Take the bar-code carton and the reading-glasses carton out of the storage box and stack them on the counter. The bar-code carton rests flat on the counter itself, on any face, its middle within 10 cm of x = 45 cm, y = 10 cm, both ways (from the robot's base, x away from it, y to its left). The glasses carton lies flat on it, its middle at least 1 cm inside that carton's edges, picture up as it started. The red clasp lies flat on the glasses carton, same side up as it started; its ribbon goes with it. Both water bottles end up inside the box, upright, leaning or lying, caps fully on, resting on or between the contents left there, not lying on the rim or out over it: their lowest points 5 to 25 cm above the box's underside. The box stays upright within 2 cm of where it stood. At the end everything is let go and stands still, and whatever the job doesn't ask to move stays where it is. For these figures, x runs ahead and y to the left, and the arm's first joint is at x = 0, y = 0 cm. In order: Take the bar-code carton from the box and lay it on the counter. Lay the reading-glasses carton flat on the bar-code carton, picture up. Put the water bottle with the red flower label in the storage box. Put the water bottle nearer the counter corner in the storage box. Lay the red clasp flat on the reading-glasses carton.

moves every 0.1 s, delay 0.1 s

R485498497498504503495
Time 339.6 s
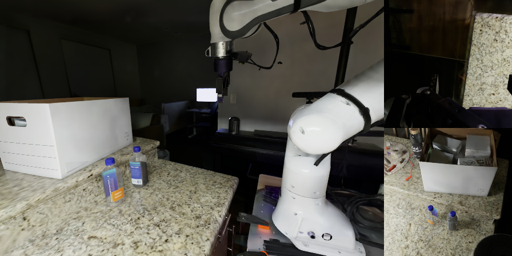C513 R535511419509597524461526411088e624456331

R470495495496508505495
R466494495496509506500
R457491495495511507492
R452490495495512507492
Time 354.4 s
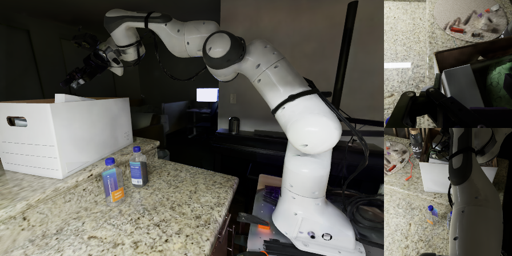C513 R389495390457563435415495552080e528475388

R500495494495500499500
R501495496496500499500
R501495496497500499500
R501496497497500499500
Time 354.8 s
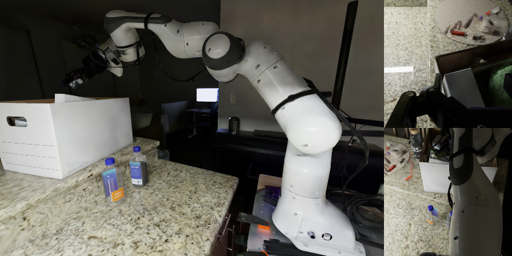C513 R389495389457562434415496552080e528476388

R501496497
R501496497
R501496497
R501496497
R501496498
R500498499
hold
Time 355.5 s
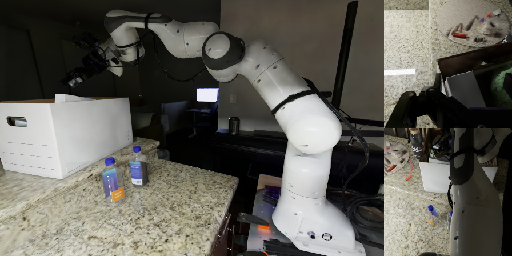C513 R389494388457560433415498552080e528476388

hold
hold
hold
hold
hold
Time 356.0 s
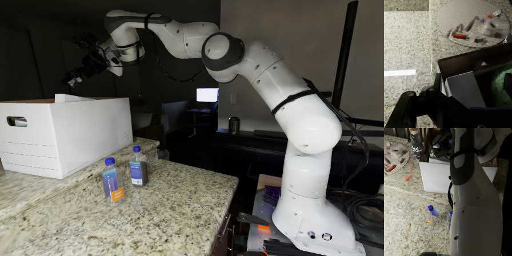C513 R389494388457560433415498552080e527476388

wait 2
R500506500
R499512499500499499500
R499517498500498498500e495508501
R499521498500497498500
R498521498501497499500
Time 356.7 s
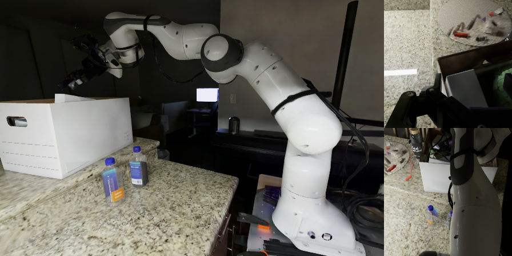C513 R389497388459560432414500552080e527477388

R498519499
R498518499
R499517500
R499513500502499501460
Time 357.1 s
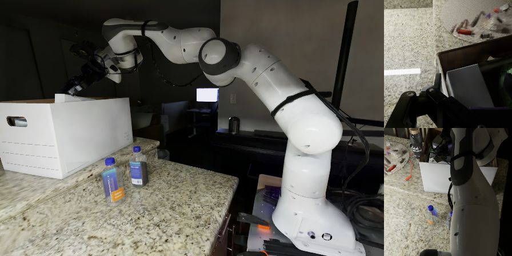C513 R388502387461560431414502550080e525479389

R500509501502499501460
R500506501503500501460
R500504501503500501460
R500504501503500502460
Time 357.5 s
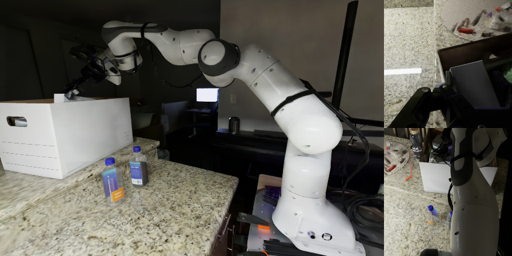C513 R388504387461560430413502550050e525480389

R500505501503500501460
R500506501502500501460
R500506501502500501460
R500506501502500501460
